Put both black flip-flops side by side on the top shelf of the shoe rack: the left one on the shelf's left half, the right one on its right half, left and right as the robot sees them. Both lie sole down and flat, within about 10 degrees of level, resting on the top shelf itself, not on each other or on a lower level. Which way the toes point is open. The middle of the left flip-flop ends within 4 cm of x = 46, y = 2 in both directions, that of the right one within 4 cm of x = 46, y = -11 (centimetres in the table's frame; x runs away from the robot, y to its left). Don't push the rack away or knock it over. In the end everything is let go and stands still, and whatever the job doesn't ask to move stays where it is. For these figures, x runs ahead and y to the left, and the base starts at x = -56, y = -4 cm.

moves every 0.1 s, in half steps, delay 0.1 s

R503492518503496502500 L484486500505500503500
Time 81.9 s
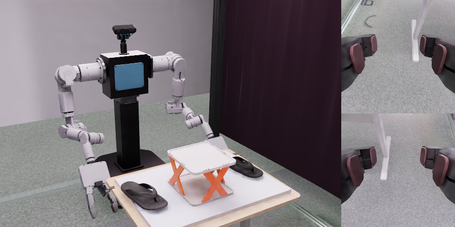C520 R410788649534569436413497452101e324727784 L593799765539566436414502449102e516730909 E500530

R504478530504494505500 L475468499509500505500
R506464545506492506500e461490471 L459448495514500508500
R512456563508486507500e452484456 L445436496519498511500
R510448566508484509500 L438420487520498514500
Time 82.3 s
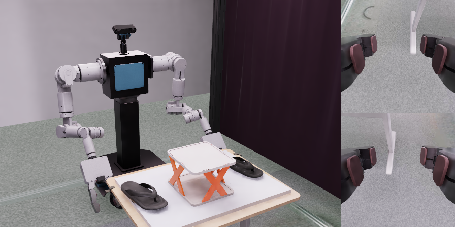C520 R412784659535574442415499447101e322726781 L585794768535575444414502449102e517730903 E500530

R514444571510484510500 L435418485521500515500
R524438570509486508500e490476441 L438412480516500512500
R529436565508486507500e490470429 L439410478513498510500
R524434558506486510500 L439412478514498508500
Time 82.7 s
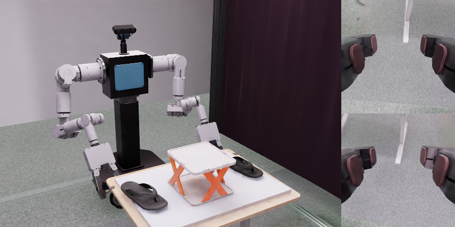C520 R417771679537581455423500437101e320722771 L568776766526588459415501448102e519724877 E500530

R530430559505488507500 L441412478514500508500
R536432553505488503500e529468438 L447416476511500509500e523444405
R533438547507490504500e527462433 L453422477509500508500e530440416
R519450527503492506500 L471438483510500503500
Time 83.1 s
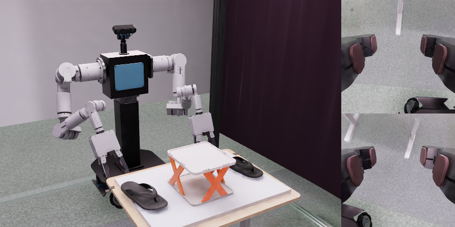C520 R423759693536586464428501430101e326717761 L554760763519593469415500448102e520714857 E500530

R518460517501494503500 L478454485505498503500
R509478505 L492476491e516480479
R501490494e497490485 L503492495e520494498
R498496492e494492487 L510496499
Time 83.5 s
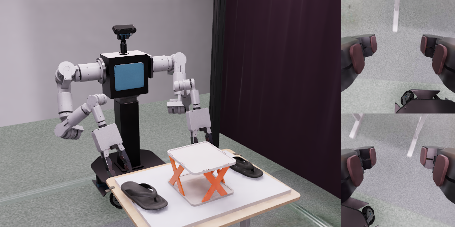C520 R426754697537587466430501428101e330714756 L549754761517594471415500448102e522708850 E500530

R497498489 L508496498
R496498491 L505496499
R495496493 L505498499
R499498495 L505498499
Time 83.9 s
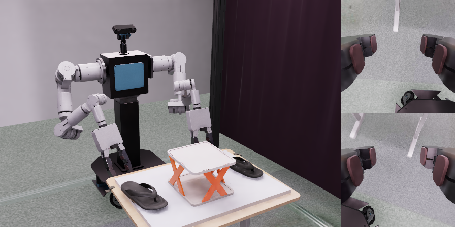C520 R426754697537587466430501428101e329714755 L550754761517594471415500448102e522708850 E500530

hold
hold
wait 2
R500486500e503486499 L500486500e501486498
R500472500e503472499 L500472500e501472498
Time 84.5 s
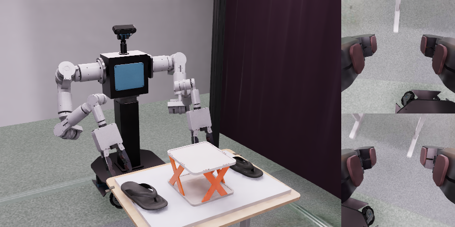C520 R426753696537587466430501428101e329712755 L550753761518594471415500448102e523707850 E500530

R500466500e502464501 L500466500e500464500
R500466500e500464500 L500466500e500464500
R500466500e501464498 L500466500e501464498
R500466500e503464499 L500466500e501464498
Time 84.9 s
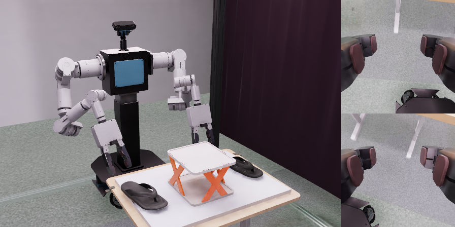C520 R426747696536586465430501428101e329706755 L550747761518594471415500448102e523701850 E500530

R500466500e503464499 L500464500e498464499
R500466500e501464498 L500464500e498464499
R500464500e503464499 L500466500e500464500
R500464500e503464499 L500466500e500464500
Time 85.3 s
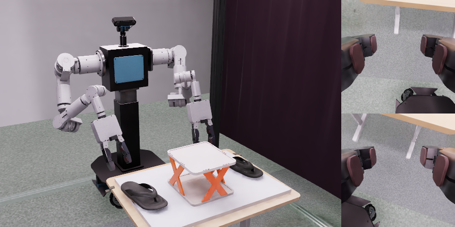C520 R426739696536586465430501428101e329699755 L551739761518594471415500448102e523693850 E500530

R500466500e500464500 L500466500e501464498
R500466500e500464500 L500466500e500464500
R500466500e502464501 L500466500e500464500
R500466500e503464499 L500464500e501464498
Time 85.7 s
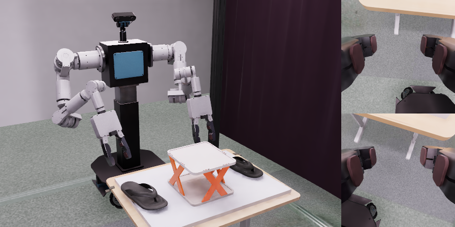C520 R426732696536586465430501428101e329692755 L551733761518594471415500448102e523687850 E500530

R500466500e501464498 L500464500e501464498
R500466500e501464498 L500466500e500464500
R500464500e503464499 L500466500e500464500
R500464500e503464499 L500466500e500464500
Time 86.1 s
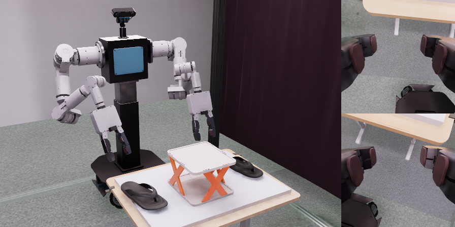C520 R426726696536586465430501428101e329685755 L551726761518594471415500448102e523680850 E500530

R502466501e501464498 L500466500e500464500
R502466501e501464498 L502464501e501464498
R500466500e502466501 L500464500e499464497
R500466500e502466501 L500466500e498464499
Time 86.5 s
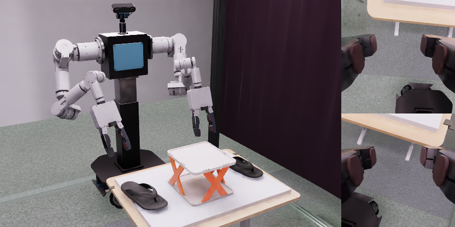C520 R426719696536586465430501428101e329678755 L551719761518594471415500448102e523673850 E500530

R499466502e500464500 L500466500e500464500
R499466502e500464500 L500466500e501464498
R500466500e501464498 L500466500e501464498
R500466500e503464499 L500466500e501464498
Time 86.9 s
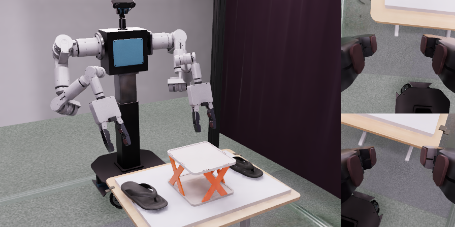C520 R426712696536587465430501428101e329671755 L551712761518594471415500448102e523666850 E500530

R500464500e503464499 L500464500e501464498
R500464500e503464499 L500464500e498464499
R500466500e500464500 L500466500e498464499
R500466500e500464500 L498466499e500464500
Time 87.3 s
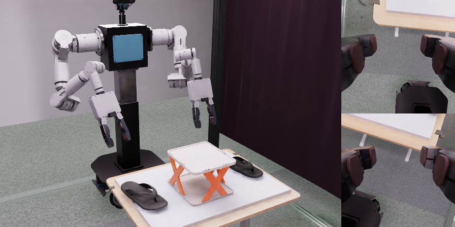C520 R426705696536587465430501428101e329664755 L551705761518594471415500447102e523659850 E500530

R500466500e503464499 L500466500e501464498
R500466500e503464499 L500464500e501464498
R500466500e500464500 L500464500e501464498
R500466500e501464498 L500466500e500464500
